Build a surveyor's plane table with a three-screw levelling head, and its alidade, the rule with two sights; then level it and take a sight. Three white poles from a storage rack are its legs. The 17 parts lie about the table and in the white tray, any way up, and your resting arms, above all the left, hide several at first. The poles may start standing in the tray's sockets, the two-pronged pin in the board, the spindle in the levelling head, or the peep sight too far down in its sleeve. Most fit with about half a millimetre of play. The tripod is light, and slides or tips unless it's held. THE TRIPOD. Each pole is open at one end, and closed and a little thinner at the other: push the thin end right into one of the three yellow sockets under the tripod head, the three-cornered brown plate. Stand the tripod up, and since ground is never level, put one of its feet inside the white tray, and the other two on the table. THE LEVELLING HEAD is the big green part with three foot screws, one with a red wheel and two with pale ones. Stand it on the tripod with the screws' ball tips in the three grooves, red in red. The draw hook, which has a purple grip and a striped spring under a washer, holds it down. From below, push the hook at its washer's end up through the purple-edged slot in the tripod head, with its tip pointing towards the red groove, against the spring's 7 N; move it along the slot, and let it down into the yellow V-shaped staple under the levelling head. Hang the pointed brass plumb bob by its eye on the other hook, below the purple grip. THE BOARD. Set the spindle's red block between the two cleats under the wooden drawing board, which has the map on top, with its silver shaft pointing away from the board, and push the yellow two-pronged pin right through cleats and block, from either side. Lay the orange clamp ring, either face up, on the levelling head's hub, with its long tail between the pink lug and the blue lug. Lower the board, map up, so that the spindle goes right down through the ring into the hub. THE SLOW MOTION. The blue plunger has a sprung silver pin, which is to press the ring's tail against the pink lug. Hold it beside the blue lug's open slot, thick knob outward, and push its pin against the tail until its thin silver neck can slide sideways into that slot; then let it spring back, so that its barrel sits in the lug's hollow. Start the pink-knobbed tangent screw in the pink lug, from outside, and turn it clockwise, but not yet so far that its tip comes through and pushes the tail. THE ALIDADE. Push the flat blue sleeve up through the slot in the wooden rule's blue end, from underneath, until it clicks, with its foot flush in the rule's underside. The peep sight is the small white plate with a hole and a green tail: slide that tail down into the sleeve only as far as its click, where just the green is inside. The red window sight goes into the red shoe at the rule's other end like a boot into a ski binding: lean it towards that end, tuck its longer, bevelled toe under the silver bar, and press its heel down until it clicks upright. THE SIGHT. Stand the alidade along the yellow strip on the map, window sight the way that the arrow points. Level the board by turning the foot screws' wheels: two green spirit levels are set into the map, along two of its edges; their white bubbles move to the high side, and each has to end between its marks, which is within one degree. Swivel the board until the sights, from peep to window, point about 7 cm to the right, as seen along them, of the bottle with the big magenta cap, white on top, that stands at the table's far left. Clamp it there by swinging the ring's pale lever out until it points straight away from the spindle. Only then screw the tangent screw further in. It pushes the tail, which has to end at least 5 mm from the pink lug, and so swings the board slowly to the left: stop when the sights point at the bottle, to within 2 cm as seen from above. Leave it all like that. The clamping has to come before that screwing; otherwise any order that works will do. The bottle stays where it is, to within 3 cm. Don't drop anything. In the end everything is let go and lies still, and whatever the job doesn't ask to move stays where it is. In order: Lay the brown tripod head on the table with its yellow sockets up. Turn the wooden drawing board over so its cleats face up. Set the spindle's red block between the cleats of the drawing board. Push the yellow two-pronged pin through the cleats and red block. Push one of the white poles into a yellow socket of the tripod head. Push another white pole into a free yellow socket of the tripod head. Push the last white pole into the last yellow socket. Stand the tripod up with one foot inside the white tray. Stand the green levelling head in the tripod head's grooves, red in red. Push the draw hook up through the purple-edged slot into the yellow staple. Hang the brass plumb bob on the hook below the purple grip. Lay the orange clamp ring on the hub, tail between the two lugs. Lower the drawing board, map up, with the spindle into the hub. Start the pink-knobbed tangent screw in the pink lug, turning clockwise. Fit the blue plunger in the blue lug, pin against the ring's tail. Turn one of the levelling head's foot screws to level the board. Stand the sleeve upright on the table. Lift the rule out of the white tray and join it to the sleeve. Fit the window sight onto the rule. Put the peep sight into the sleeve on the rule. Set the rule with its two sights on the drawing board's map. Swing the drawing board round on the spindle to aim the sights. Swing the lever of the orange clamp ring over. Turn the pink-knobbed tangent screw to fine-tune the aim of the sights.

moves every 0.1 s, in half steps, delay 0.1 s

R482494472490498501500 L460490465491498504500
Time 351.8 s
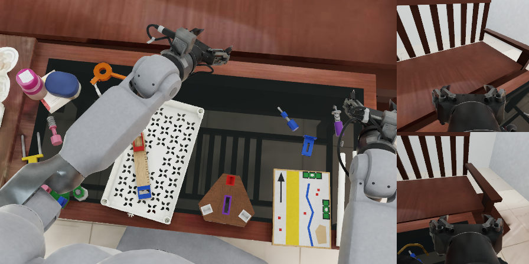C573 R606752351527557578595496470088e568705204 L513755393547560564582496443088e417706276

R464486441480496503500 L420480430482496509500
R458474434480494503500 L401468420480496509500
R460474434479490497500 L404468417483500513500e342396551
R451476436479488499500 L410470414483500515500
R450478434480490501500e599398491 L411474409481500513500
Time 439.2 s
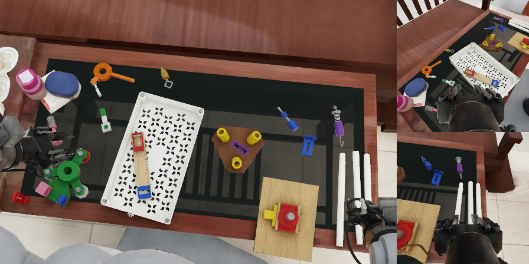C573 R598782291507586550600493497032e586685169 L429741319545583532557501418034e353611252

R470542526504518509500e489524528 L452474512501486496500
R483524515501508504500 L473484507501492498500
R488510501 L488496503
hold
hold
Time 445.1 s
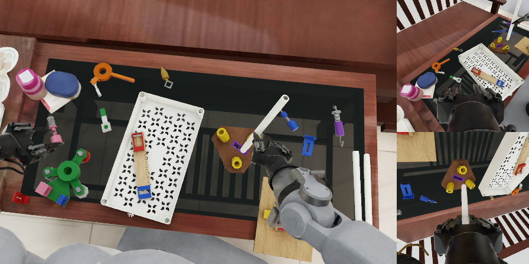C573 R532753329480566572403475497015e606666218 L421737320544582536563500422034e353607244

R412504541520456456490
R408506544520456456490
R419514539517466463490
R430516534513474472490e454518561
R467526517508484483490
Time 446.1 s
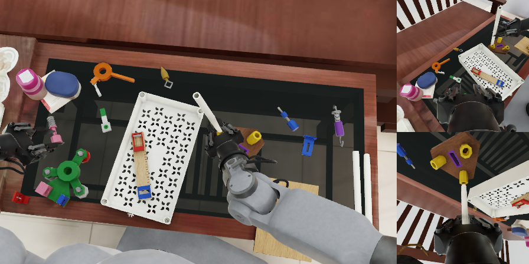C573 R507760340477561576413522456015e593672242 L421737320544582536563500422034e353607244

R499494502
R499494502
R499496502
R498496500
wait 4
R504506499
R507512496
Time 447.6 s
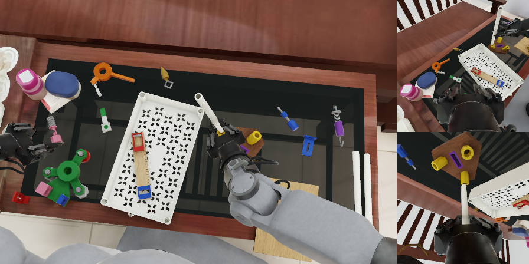C573 R508761340477560576413522456016e594673241 L421737320544582536563500422034e353607244

R498504490
R498502490
R499504490
R500506492
R499508494
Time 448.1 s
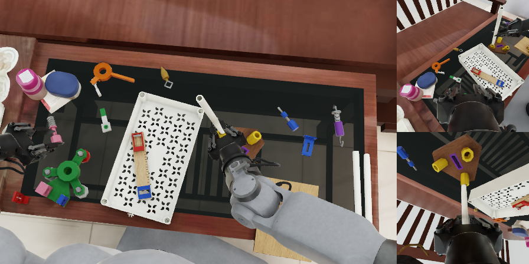C573 R508761339477560576413522456016e594672241 L421737320544582536563500422034e353607244

R499510496496500501490
R498510499494500500490
R497510505486502495490
R495508512483504492490
R492504518483504492490
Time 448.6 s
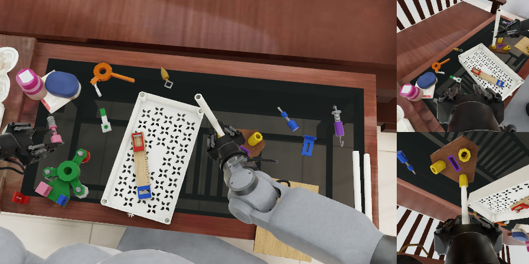C573 R508763339479566572413521455016e593672243 L421737320544582536563500422034e353607244

R494504516486504493490
R495502514490504494490
R497506511490502494490
R497506513488502495490
R497504511491504496490
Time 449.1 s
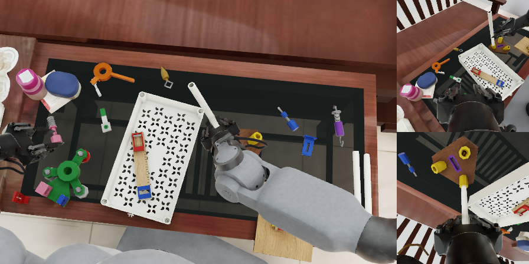C573 R507765342485576564413521455016e589672249 L421737320544582536563500422034e353607244

R498504509495502497490
R501508504
R500506502
R500504500e498494509
Re498494509
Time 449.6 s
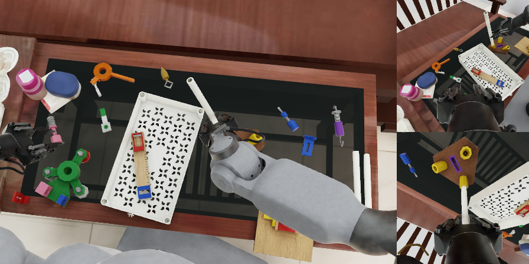C573 R507765344487578561413521456016e586672252 L421737320544582536563500422034e353607244

hold
hold
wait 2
R500506498498500499490
R503514497
R505518497498500499490
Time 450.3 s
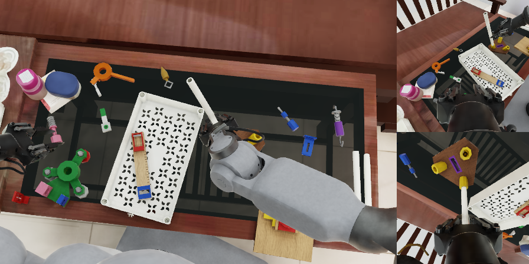C573 R507766344488578561413521456016e586671253 L421737320544582536563500422034e353607244

R507520494496502499490
R509522494493502498490
R507520494493502498490
R503516497493502496490
R503514497491502496490e489488521
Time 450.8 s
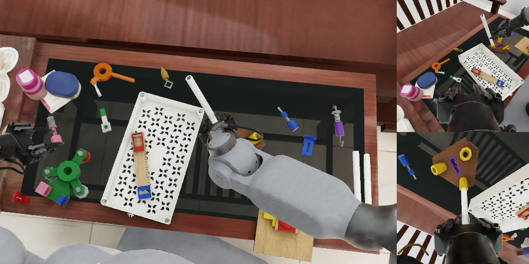C573 R507768344489580559413521456015e584671254 L421737320544582536563500422034e353607244

R505514497489502497490e489484523
R505514497490500494490
R506512490497500497490
R509510487502500501490
R510508483505498503490
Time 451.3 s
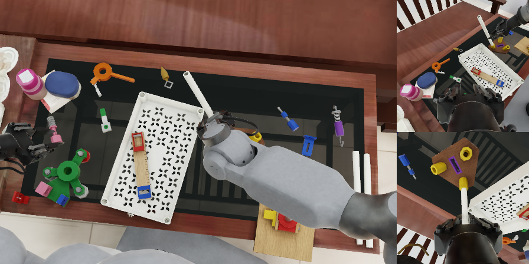C573 R506768345491582557413521456015e582670258 L421737320544582536563500422034e353607244

R510508483505498503490e518494489
R510508483505498503490e515496488
R508508483505498503490
R508508483505498503490
R510508481505498503490
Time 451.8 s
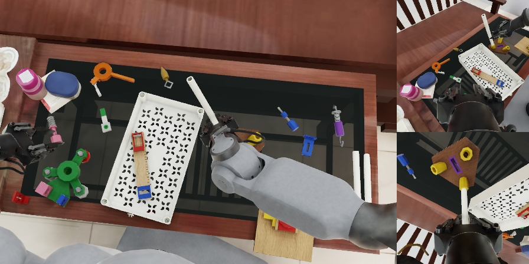C573 R507768344487577562413521456015e586669255 L421737320544582536563500422034e353607244

R505510488498500499490
R501514498488502495490
R499508502493502496490
R502506500
R503506497
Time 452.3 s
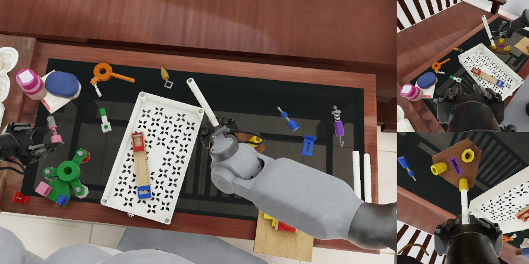C573 R507769343488579561413521456016e586669255 L421737320544582536563500422034e353607244

R505506497
R500500500
hold
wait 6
R500502502498500499490
R499504504493502498490
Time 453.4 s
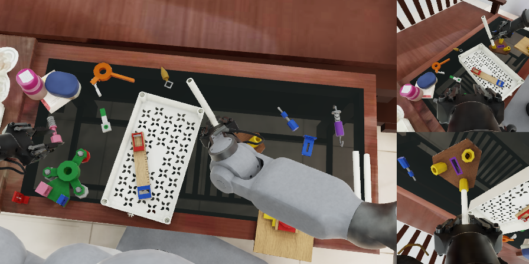C573 R507769343489579560413521456016e585669255 L421737320544582536563500422034e353607244

R500508506493502496490
R500508506493502496490
R501508506491502496490
R503510505490502494490
R503510503490502494490
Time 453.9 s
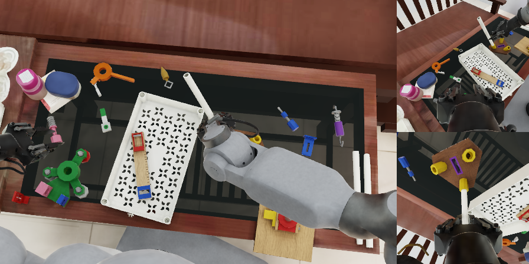C573 R506770345492583555413521456015e582669259 L421737320544582536563500422034e353607244

R505510503493504496490
R507510502493504496490e487482522
R507510502493502496490e486478526
R507506496500498498490
R510504491507498502490
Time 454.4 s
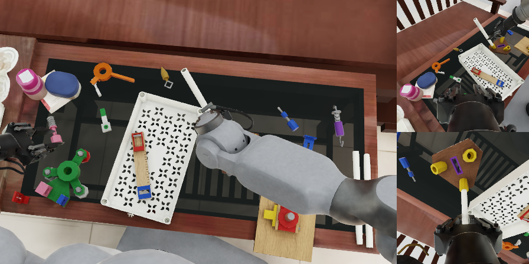C573 R505770346495586551413521456015e578667263 L421737320544582536563500422034e353607244

R512502489509498504490
R509502487509498504490
R509502487509498502490
R507502488507498502490
R507502488507498502490
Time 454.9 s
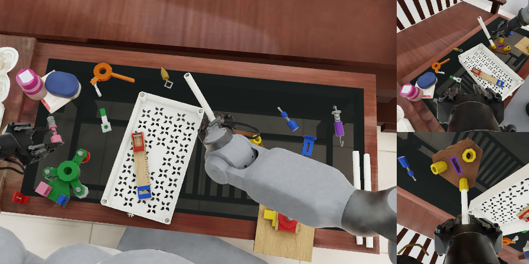C573 R507770345491581558412521456016e583667259 L421737320544582536563500422034e353607244

R505502488507498504490
R503504487507496504490
R503504489507496504490
R503504489507498504490
R503504487507498504490
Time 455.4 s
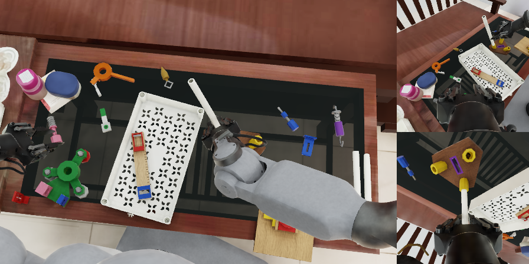C573 R508769343486576564413521456016e587667255 L421737320544582536563500422034e353607244

R503504487505498503490
R503506487505498503490
R503504489505498503490
R503506487505498503490
R499508496498500499490
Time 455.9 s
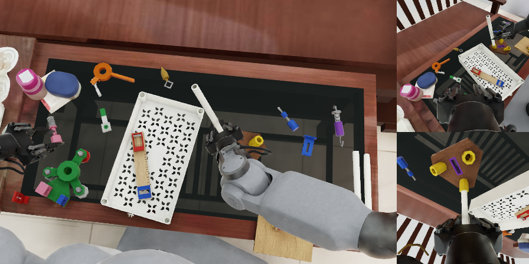C573 R509769341483571568412521457016e589668252 L421737320544582536563500422034e353607244

R497512503488502495490
R497508505491502496490
R496506507491502496490
R496508509488502493490
R497506505493502496490
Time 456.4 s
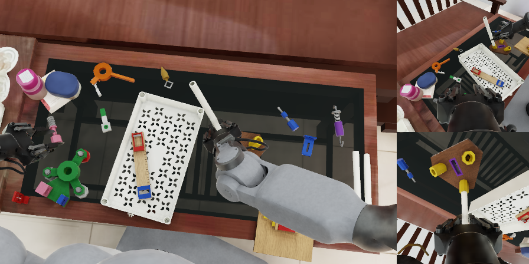C573 R508771342487577563413521456016e587668255 L421737320544582536563500422034e353607244

R502504501e497510495
R503506497e500510492
R503506497
R503506497
R500500500
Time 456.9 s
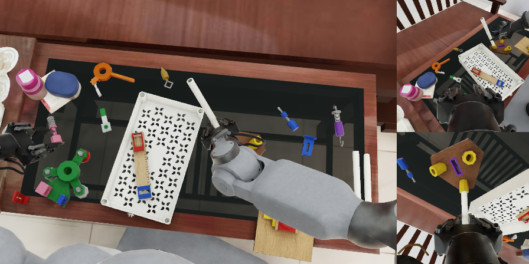C573 R508771343488578561412521456016e585669256 L421737320544582536563500422034e353607244

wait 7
R500500500500500500514
R500500500500500500514
R500500500500500500511
hold
hold
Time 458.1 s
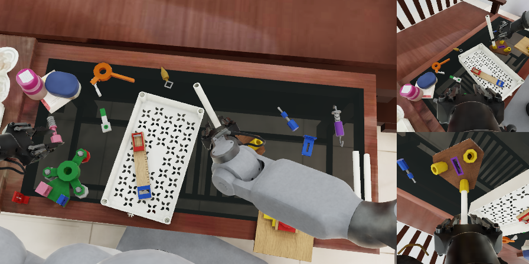C573 R508771343489578561412521457027e586669255 L421737320544582536563500422034e353607244

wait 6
R508470475500502502500
R516442450501506504500
R538462455497528521500
R552494468495548538500
R572516473494556541500
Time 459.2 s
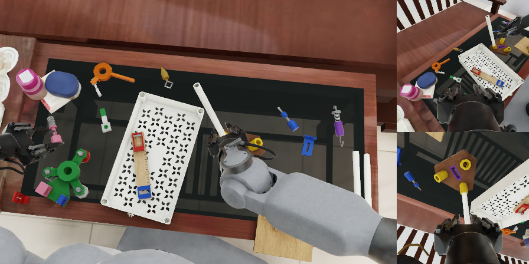C573 R514764335489578562405510470027e593668246 L421737320544582536563500422034e353607244

R568518474494554541500
R568516476496554542500
R570516476496556542500
R570516476496556540500
R567514479496554542500
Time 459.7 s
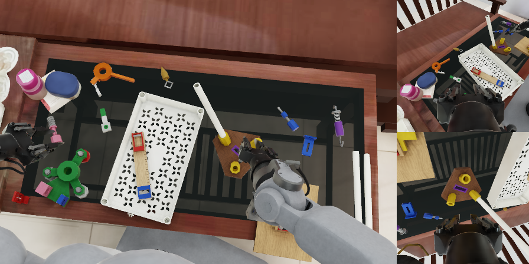C573 R533769329492577564407472522027e600674225 L421737320544582536563500422034e353607244

R568516476496554542500
R575518477498554542500
R575518477498554542500
R578520476498556540500
R575516479498554542500
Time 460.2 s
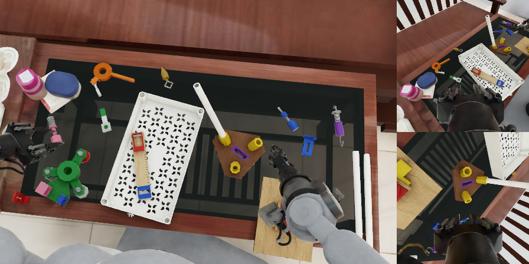C573 R551773322494575566447442561027e602676207 L421737320544582536563500422034e353607244

R575518477498554542500
R581516477500554541500
R575518477501554543500
R578520476500554541500
R576518476500554541500
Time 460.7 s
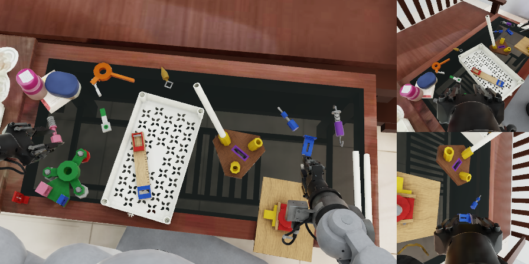C573 R569778316496573568509433573027e601678192 L421737320544582536563500422034e353607244

R578518474501554543500
R578518476501552543500
R580518475501552543500
R581516477503554543500
R580518475502554541500
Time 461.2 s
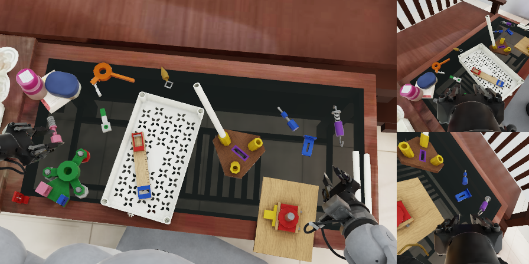C573 R587782310499572569568449553027e597679182 L421737320544582536563500422034e353607244

R576520474503552543500
R575518477505552542500
R578518474505552542500
R563516480503542536500
R555514482503534528500
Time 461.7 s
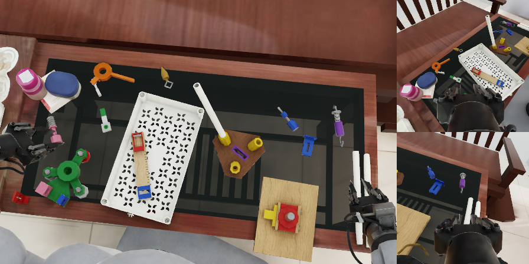C573 R605787303504570571598483512027e592683176 L421737320544582536563500422034e353607244

R542508487502528524500
R536510487501524520500
R523504494502514510500e486512495
R507504496
hold
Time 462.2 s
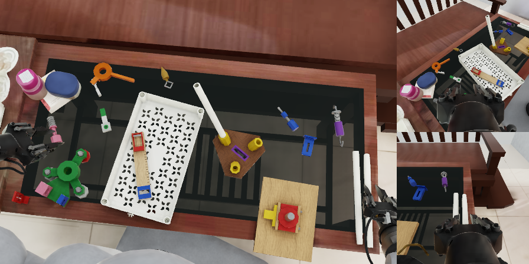C573 R612789301506570571600500492027e589685175 L421737320544582536563500422034e353607244

hold
R504498501
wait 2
R502508510
R504516517
R501520518
R502518514
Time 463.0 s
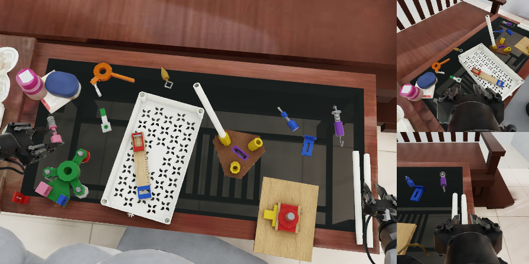C573 R613790303506570571600500492027e588687177 L421737320544582536563500422034e353607244

R500510508
R500508506
R498510509
R497510511
R499510511
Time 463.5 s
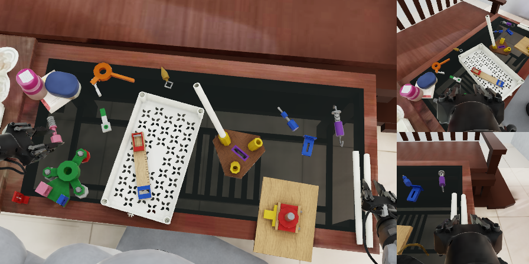C573 R614793305506570571600500492027e587689181 L421737320544582536563500422034e353607244

R498510509
R497506505
R499502502
hold
hold
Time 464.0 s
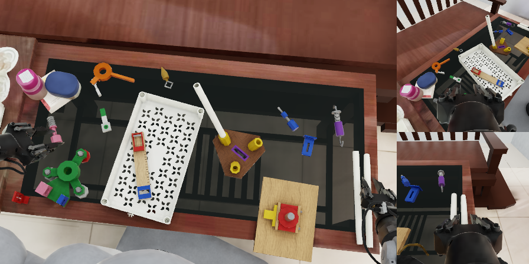C573 R614794307506570571600500491027e587690183 L421737320544582536563500422034e353607244

R496502501
R496502501
hold
R498500500500498500472
R500500500500498500472
R502500500500500500484
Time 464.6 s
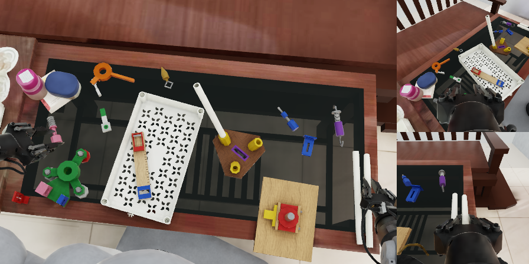C573 R613795307506570571600500492016e587690182 L421737320544582536563500422034e353607244

R501500498500500500485
R501500498500500500485
R502500500500500500485
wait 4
R500462500
R501424498
R514426474498514523490
R517454446495526547490
